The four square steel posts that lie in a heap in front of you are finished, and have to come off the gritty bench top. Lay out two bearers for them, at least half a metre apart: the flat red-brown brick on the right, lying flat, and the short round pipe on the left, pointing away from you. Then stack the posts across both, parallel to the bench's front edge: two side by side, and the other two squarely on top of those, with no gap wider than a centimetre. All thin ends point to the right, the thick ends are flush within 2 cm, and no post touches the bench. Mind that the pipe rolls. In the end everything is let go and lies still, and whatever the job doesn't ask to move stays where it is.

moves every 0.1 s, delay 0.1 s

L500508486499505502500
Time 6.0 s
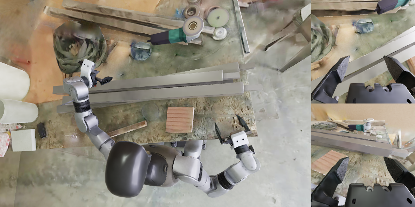C571 R520678256464528589593503536083e505680189 L386661312528584546589495455083e383637252

L499516472498510504500
L502522457496517507500
L506522452496521507500
L507523448495523508495
L508521449496523507495e486483452
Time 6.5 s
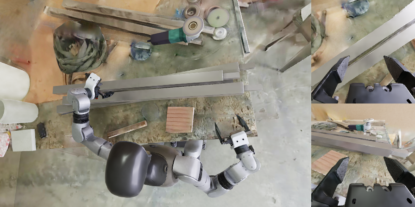C571 R520678256464528589593503536083e505680189 L383673295527591532581497441082e374640240

L509518452495523507491e495471455
L510520453493522505493
L508527453489520505490
L504529451487518506492
L503527454487518506492
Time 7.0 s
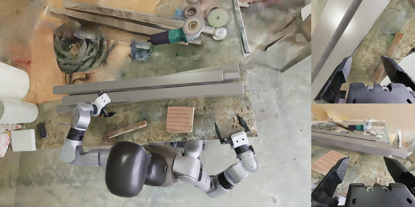C571 R520678256464528589593503536083e505680189 L384684272521597511559497419067e372630222

L501526454486517506495
L499525456484516507500
L496524457484516508500
L495523458483515508500
L494522459483514508500
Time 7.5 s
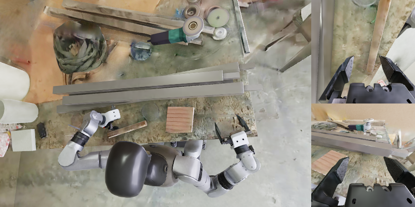C571 R520678256464528589593503536083e505680189 L385695251513598484537481409061e374626219

L495513474489509506500
L496505488495504503500
L496500497
L496500498
L496500498
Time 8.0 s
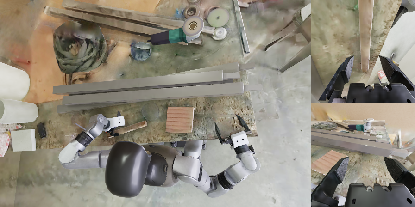C571 R520678256464528589593503536083e505680189 L385700243506596472528472408061e374626220

L495500498
L496500499
L498500500
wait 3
L499513498
L498526495500499500500
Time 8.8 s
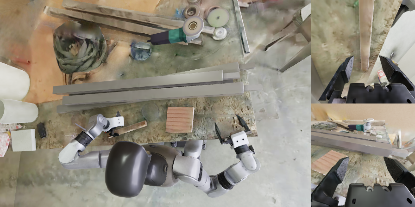C571 R520678256464528589593503536083e505680189 L384700243505596471529471409061e373627220

L498532493
L498530493
L498519496501500501492
L498510498501500501492
L499503499500500501486
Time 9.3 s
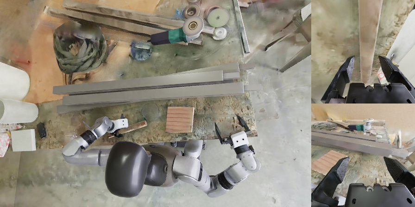C571 R520678256464528589593503536083e505680189 L384711241505596472530471409055e371632223

L500502499500500500489
L500501499500500500495
hold
hold
hold
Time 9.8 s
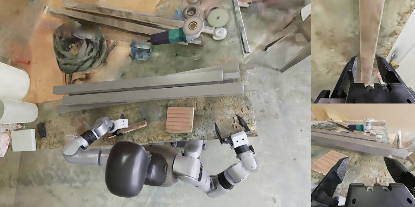C571 R520678256464528589593503536083e505680189 L384712241505596472530472409043e371633223

L500500500500500500460
L500500500500500500460
L500500500500500500470
L500500500500500500470
L500500500500500500470
L494485502498499500490
L488470505496498499490
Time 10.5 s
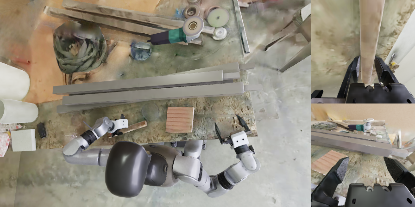C571 R520678256464528589593503536083e505680189 L383711240505596471530471409032e371632223

L468472506496490498490
L454482504497482496490
L439491500497475497490
L433494498498472498490
L435496496500470502490
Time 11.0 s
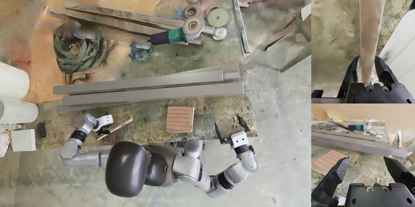C571 R520678256464528589593503536083e505680189 L365703241514594468548465420032e372629221

L438495494502469505490
L447495492504470510490
L454495492506471514490
L461495491506472517490
L465497491507472518490
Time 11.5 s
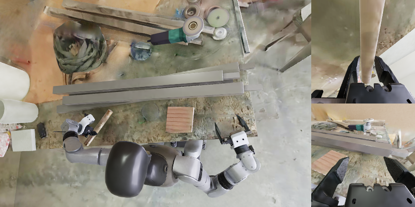C571 R520678256464528589593503536083e505680189 L341703238514597479583477449032e370636224

L467497489507472519490
L466496488507472520490
L466497488507472520490
L466497488507472519490
L467495487506474518490
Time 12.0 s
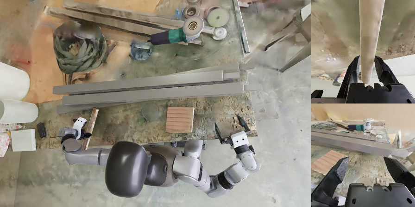C571 R520678256464528589593503536083e505680189 L330704235496599490598502481032e370635223

L469495487505476517490
L475506489503484513490
L479516490502489509490
L483515492501494505490
L485508494501497505490
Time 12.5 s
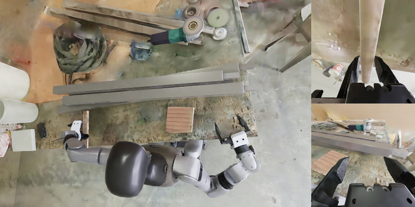C571 R520678256464528589593503536083e505680189 L321709232483598493598518507032e369640224

L486503495500498505490
L489504495499499503490
L491501495499499503490
L494500496
L497501496
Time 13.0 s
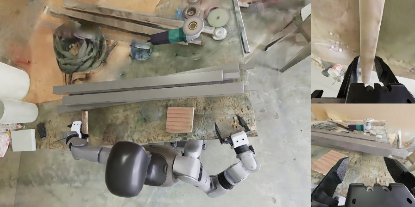C571 R520678256464528589593503536083e505680189 L318711232480598494597520510032e369645225

L497501496
L497501496
L498501496
L498501496
L498501496
L498501496
L498501496
L498501497
L498500497
L498501496
L498501496499500501516
L498501497499500501516
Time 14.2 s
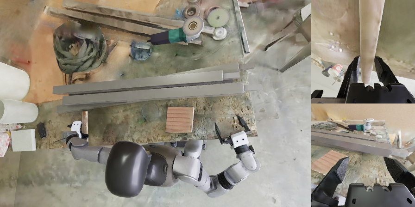C571 R520678256464528589593503536083e505680189 L318711231480598494597520509032e369645225

L498500497499500501513
L499498497
hold
hold
hold
L503486500500499500505
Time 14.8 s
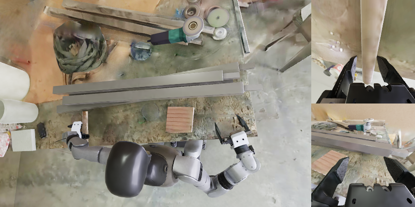C571 R520678256464528589593503536083e505680189 L317712231479598493597522508046e369645225

L506473502500499500505
R499500503500499498500 L513469507499502499507
R497501507499497497500 L515470510499506500505
R492502517498492492500 L518479517497513499500
R488503526497488488500 L521488524496519498500
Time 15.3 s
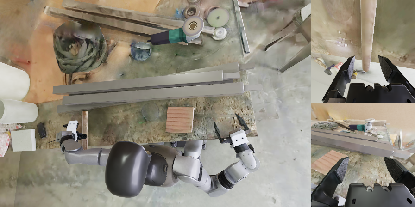C571 R518678257462529588592502539083e507680190 L321700232479598493598521506055e371634222

R486504531496486485500e527490519 L522493531496524498500
R485506532495486485500e528488522 L522491532496525499500
R485506530495486485500 L523490534497526499500
R485507529495487485500 L523489535497526499500
R486507526493487484500 L523488536497526499500
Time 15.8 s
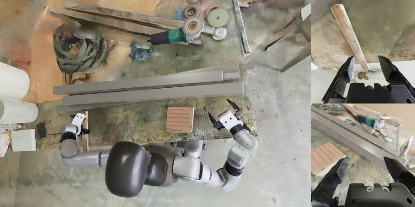C571 R512679271452544576579485559083e518675200 L331697243481598493595516472055e372629221

R487507524492487484500 L522487536497526499500
R487507520491487485493 L522485537498526499505
R487507518490487485493 L523486537498526499505
R488507517490488484493 L524485538498527499506
R488507516490488484500 L524484538498527499500
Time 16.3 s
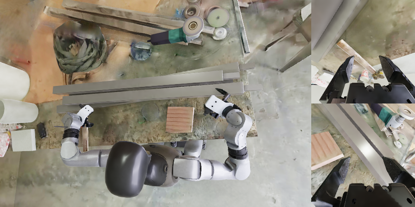C571 R506680281449564558558476578076e527666214 L340693256482598493579510440061e372630222

R488508514489488484495 L524483539499527499500
R489508514488488484500 L523482539499527499500
R490508511488488484494 L523482538500526500505
R491509509487488483500 L521482537500525501505
R492509506486488483500 L520484535500525501500
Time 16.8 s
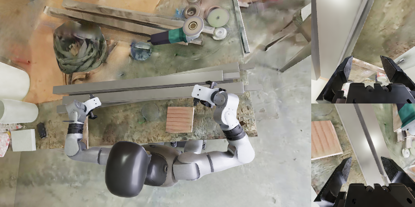C571 R498681288457584534530478593067e527655232 L353688271485599493548501412068e371637228

R493508504486489483500 L519486534499525500500
R492508501485489484500 L518489530498524501500
R492506500486489484500e484480528 L518498524495523500500
R492504499486488485500e482479526 L519504521493522500500
R492504497485488485500 L521501525495522499500
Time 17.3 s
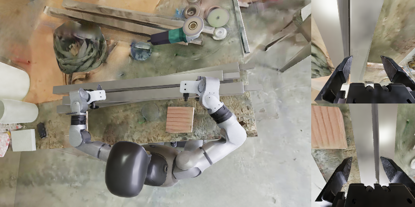C571 R493682289474596510508492599067e522648245 L360684283483598496517499402068e372640237

R495503497489493491500 L515499517498515499500
R501500500496498496500 L508498509500508499500
R501498501 L506496506503504498500
R499494504 L507494508504503498500
R500493505 L508494508504503498500
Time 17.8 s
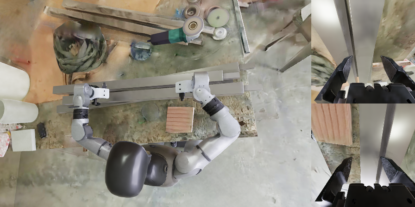C571 R491685287484599496499504600067e517644250 L363686287482598492504493400068e375640242

R500493505 L507494508504503498500
R499493505 L506495507503502499500
R499495504 L504496505
R499496503 L503498503
R500498501 L501499502
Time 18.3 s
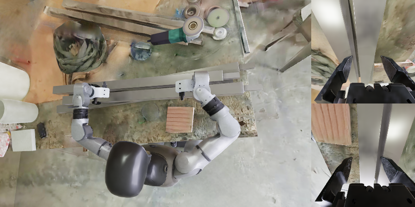C571 R491684288484599497499503600067e517643250 L364685288483598495502495400068e375639242

hold
hold
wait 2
R500502500 L500503499
R501504501 L500506499
R501509500 L500511499
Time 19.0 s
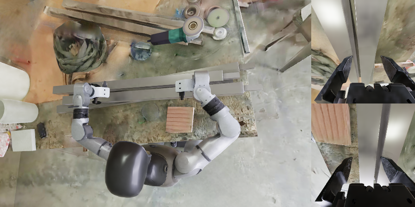C571 R491683289483599498499502600067e517643250 L365685289483598496502496400068e375640242

R501514499 L499514498
R500516499e501497499 L499516497
R499516499e500495499 L500516497
R500518496 L499515497
R501520495 L499515497e500498499
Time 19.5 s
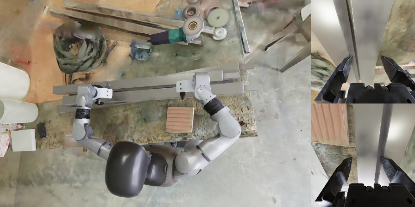C571 R492688289483599499500501600067e518643250 L365690288483598496501496400068e375641242

R501514499498500499488 L499512499500500499494e501497502
R501509503499500499488 L499508501499500499494
R500505503499500499460 L499507500499499500460
R501503501499500499460e498496502 L499503500499499500460
R501503498498499499460e499496501 L499501500501499500460
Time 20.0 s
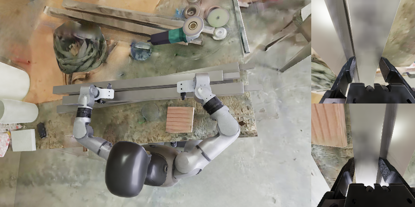C571 R491692290483599499500501600050e517644250 L365694288483598495501495400050e375641243

R501503498499500500460 L499501500501499500460
R501503499499500500460 L499501500501500500460
R499488493 L498487494
R498474487 L496472488
R488470479499499500490 L487469477500499500490
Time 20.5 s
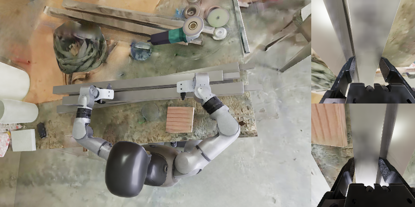C571 R491690289483599498499502600050e517642250 L365693287484599494501494400050e375640241

R479474476 L479472472
R472486473500499500490 L472485467502498500490
R469493472500498499490e494488504 L469493465
R467498473e490491509 L469499466502498500490
R468501471500498499490 L468500465
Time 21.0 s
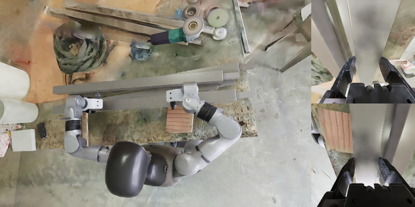C571 R481682278484599498496501600050e516638250 L354685273485599494504495400050e371635229

R468503471 L468502464500498499490
R468499473500498500490 L467501465502498499490
R469500473 L467501463502497499490
R471502472500499500490 L468503461501497499490
R480512468 L476513460
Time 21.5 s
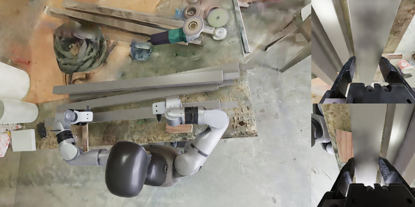C571 R466684267485599498493501600050e508638257 L340687257485599494507495400050e371633221

R487522463498499499490 L483522459
R495517472497499499490 L491517469
R500508483497499499490 L496507483
R502502495 L497500494
R501501497e500496499 L497499495
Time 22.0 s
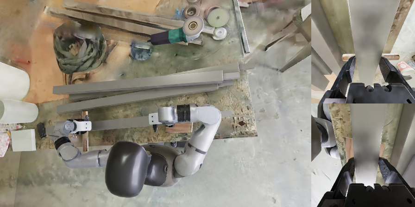C571 R461689258484599499492500600050e502638260 L335693247487599495508496400050e371633219

R501501497e500495499 L497498494
R501501498 L497498494
R501501498 L497498495
L497499497
L498499498
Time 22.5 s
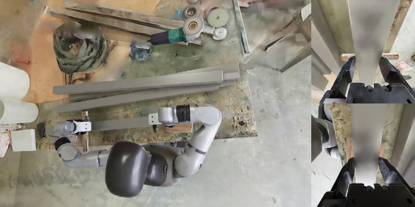C571 R461689257484599498491501600050e503637260 L335693246486599494509495400050e371633218

L498500499
R502500500 L499500499
R502500500
R502500500
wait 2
R501505501 L500505500
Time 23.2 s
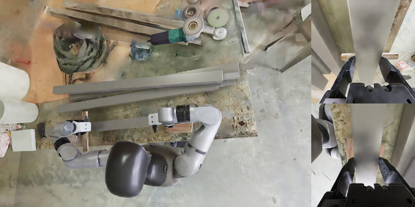C571 R461689257484599498491501600050e502637260 L335693246486599494509495400050e371633218

R501510501 L500510501
R501513502 L500512501
R501512501e500497500 L500511502
R500510501e500492499 L500509501
R501509500 L500507501
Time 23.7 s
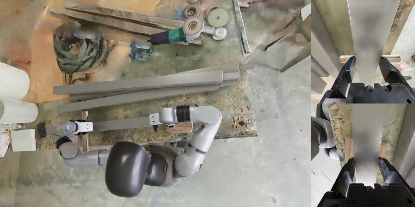C571 R461692257484599498491501600050e503638260 L335697246487599494509495400050e371633219

R500508499 L499506501
R500507500 L500505501
R500506501e499494499 L499504501
R501505500e499493499 L500504501
R501504499499500499514 L500504501500500501514
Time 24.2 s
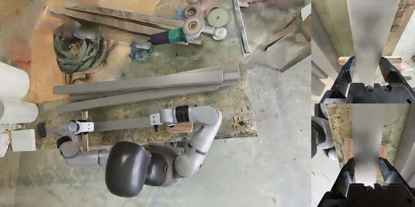C571 R461694257484599498491501600050e503636260 L335698245487599494509495400050e371634220

R501504500499501499514 L500504501500500501514
R501504500499501500511 L501504501500500500510
R494501501 L504504499
R495501501 L504504499
R497501501 L503503498
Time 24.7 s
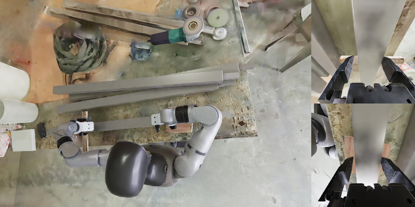C571 R462695257486599496491503600062e503635259 L334698246485599497509498400062e371634220

L502503498
R499487500500500500505 L502488499499500499506
R500472500500500500505 L501474499499500500506
R500467508501500500506 L505468513502501501506
R501472515501501499500 L509471524502501502500
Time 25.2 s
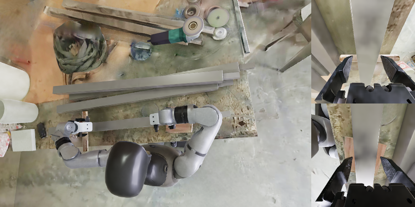C571 R462690257486599497491501600067e502631259 L335694246486599495509496401068e371633219

R502482531503502499500e498486496 L518481542504502503500
R502488544505504499500e497489497 L523487554505502504500
R504494551506504498500 L527492562505503504500
R504496552506503498500 L527491563506502505500
R504495553507503498500 L525490561506502505500
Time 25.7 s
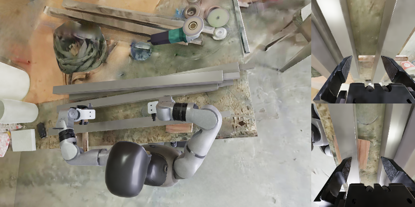C571 R462684271487599501495499600069e501627257 L344688265481598499506500400070e371634223

R504495553507503498500 L525489561507501505500
R504494553507503497500 L524489561507501505500
R505493553507503497500 L522488560507500505500
R506492554507504498500 L522488560507501505500
R507491554507504498500 L521487560507500505500
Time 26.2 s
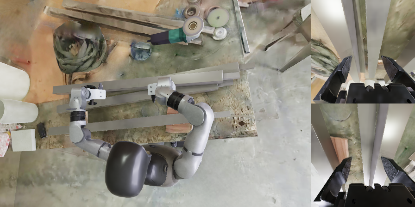C571 R463683292491599508498492600069e495627260 L356686292475597506501506400070e375639241

R506493537505503499500 L511489537505499504500
R506495519503502499500 L501491515503498502500
R505495507 L496492503503498501500
R502497503 L501493504
R502497502 L503494505
